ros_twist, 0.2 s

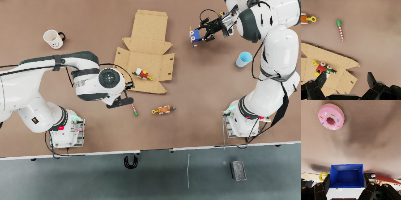R 511 -321 86, -2 77 -63, -98 -12 -13, 70. L 109 165 220, 26 5 -96, -16 99 1, 89. Camera -255 16 1139, 31 0 -95, -6 -100 -1

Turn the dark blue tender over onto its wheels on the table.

right_twist: {linear: {x: 0.033, y: 0.014, z: 0.023}, angular: {x: -0.37, y: -0.39, z: 0.40}}
right_gripper: {position: 0.031}
left_twist: {linear: {x: 0.000, y: 0.000, z: 0.000}, angular: {x: 0.00, y: 0.00, z: 0.00}}
left_gripper: {position: 0.089}
